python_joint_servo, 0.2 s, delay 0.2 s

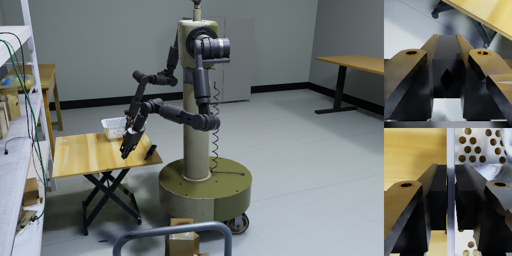R joints -77 81 56 -98 -2 89 20, 479 -235 92, 37 -9 -93, 21 -96 18, 6. L joints -87 -64 133 -114 -17 62 1, 473 259 115, 35 -39 -85, -74 -67 -1, 0. Torso joints 68. Base. Camera 355 1885 848, -13 -93 -34, -99 14 0
right.servo_j([-1.342, 1.421, 0.969, -1.709, -0.033, 1.554, 0.353])
right.gripper.move(0.006)
left.servo_j([-1.527, -1.112, 2.320, -1.985, -0.299, 1.074, 0.011])
left.gripper.move(0.000)
torso.move(0.068)
base.move(0.000, 0.000, 0.000)

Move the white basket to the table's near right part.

right.servo_j([-1.357, 1.423, 0.972, -1.660, -0.044, 1.496, 0.367])
right.gripper.move(0.032)
